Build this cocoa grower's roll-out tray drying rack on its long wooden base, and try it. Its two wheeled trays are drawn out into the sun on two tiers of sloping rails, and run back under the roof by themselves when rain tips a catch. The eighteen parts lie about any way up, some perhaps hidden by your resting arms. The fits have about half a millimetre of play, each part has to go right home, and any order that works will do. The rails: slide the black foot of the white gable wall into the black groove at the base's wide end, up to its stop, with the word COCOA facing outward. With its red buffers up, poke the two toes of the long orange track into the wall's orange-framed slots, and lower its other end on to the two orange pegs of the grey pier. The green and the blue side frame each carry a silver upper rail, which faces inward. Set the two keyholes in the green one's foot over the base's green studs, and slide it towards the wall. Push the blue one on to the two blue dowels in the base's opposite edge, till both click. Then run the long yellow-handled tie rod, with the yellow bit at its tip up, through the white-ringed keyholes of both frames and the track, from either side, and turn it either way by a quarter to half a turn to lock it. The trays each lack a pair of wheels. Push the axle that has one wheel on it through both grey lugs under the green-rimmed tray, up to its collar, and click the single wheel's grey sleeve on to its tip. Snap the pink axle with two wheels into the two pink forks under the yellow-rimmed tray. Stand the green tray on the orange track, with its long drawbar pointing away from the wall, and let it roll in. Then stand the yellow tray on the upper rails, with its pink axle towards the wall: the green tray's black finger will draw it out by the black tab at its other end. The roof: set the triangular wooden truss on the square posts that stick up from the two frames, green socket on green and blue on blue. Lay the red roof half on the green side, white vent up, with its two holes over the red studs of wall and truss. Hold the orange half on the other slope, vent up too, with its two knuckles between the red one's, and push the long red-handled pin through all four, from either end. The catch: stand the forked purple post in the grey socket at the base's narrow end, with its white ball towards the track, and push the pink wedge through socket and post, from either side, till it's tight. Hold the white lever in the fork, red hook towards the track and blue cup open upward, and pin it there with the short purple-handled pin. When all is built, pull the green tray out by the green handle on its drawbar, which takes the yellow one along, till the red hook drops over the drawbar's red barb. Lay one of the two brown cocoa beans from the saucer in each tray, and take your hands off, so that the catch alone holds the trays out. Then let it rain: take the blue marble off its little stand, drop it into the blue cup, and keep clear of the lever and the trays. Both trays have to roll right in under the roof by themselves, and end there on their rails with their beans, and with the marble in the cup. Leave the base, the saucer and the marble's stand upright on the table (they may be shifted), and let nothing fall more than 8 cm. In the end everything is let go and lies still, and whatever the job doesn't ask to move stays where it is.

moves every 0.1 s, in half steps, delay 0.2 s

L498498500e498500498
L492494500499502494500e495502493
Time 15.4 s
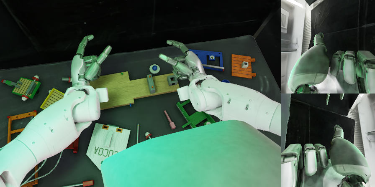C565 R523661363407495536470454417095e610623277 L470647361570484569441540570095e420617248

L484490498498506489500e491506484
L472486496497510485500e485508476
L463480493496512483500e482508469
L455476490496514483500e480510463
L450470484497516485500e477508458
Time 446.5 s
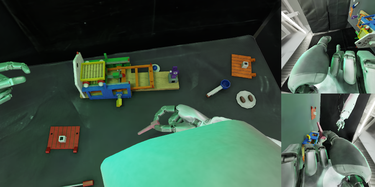C565 R514666301405524482502445416011e629632244 L425625321598513515480556580038e403612210

R510504500469512518491
R510504500469510518491
R510504502469510518491
R510506502469512518491
R506504499483506511491
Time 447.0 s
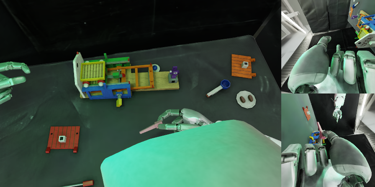C565 R517667301401504489504424436011e629633240 L425625321598513515480556580038e403612210

R506502499486506509491
R507502504479508512491
R505504503481508510491
R504504501483506511491
R506504501483506512491
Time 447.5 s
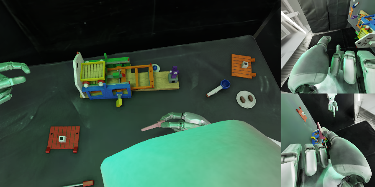C565 R519668302400491497509413451011e629634238 L425625321598513515480556580038e403612210

R506502501483508511491
R504502501488506508491
R504502501488504508491
R504502501483506511491
R504504501483508511491
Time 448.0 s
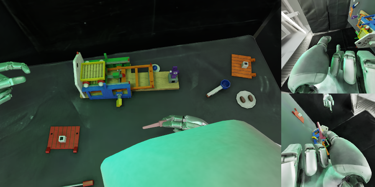C565 R520669302402483505514408463011e629635235 L425625321598513515480556580038e403612210

R504504501486506509491
R505502503486506509491
R505502503486506509491
R504504501485506511491
R504504501486506509491
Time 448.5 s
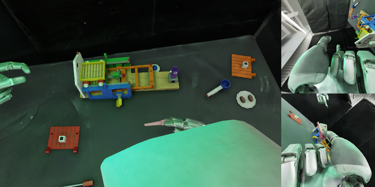C565 R522670303404475514521405475011e629636233 L425625321598513515480556580038e403612210

R502502500493502505491
hold
hold
hold
R503502503488506509491
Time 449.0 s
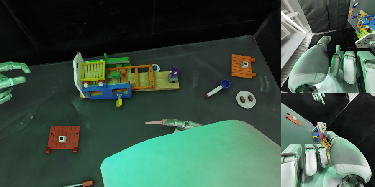C565 R522671303406472518525405482011e628636232 L425625321598513515480556580038e403612210

R507506506474512517491
R509508504471514518491
R511508507471514520491
R511510507471514520491
R509508506471512520491
R509510506471512518491
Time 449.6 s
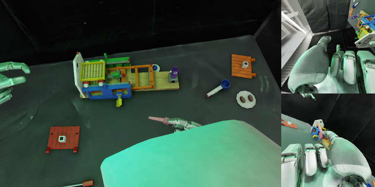C565 R524672304414464536539408500011e627638228 L425625321598513515480556580038e403612210

R510510509471514518491
R510510509471514520491
R510512509471514520491
R510512509471514518491
R508512510471514518491
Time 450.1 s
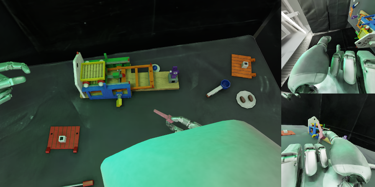C565 R527675306427462556556419518011e624641224 L425625321598513515480556580038e403612210

R508512510471516520491
R510512510471516520491
R510512510471514518491
R509512512471514518491
R509514512471516520491
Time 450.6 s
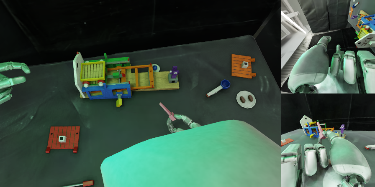C565 R529677309442468575572437529011e620644219 L425625321598513515480556580038e403612210

R509514512473516518491
R509516514473516518491
R511516517471516518491
R511516517471516518491
R509516516471516518491
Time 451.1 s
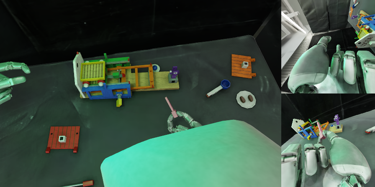C565 R532681313460483590587462531011e614648214 L425625321598513515480556580038e403612210

R508518518471516518491
R510518521473516518491
R506510512485510511491
R504510511486510509491
R506516518478512514491
